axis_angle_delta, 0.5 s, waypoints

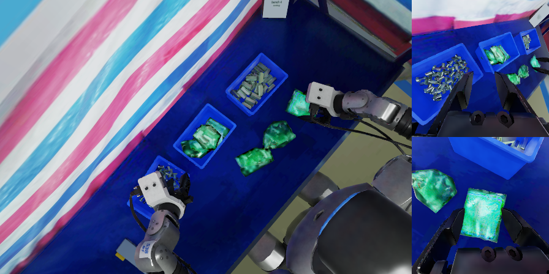R 193 -242 20, 53 29 -79, 50 -87 1, 63. L 292 131 106, 37 -56 -74, -38 -82 43, 37. Camera 236 95 890, 10 -10 -99, -72 -70 0

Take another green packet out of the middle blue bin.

right position: -0.6 -0.2 -0.4; rotation: -0.55 0.72 0.42 1.0; gripper: 7.5
left position: 0.0 0.0 0.0; rotation: 0.49 -0.72 0.50 0.1; gripper: 3.6
